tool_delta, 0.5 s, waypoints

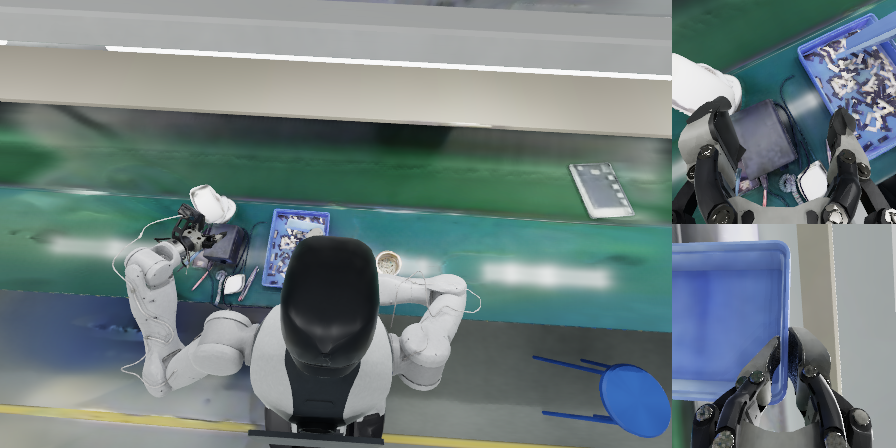R -76 971 361, -61 -29 74, 6 -94 -33, 6. L -409 951 368, 41 58 70, 86 0 -51, 78. Camera 1234, 1 93 37, 100 -1 0

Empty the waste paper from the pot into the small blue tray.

R396507484521470550494 L511621570478496517456
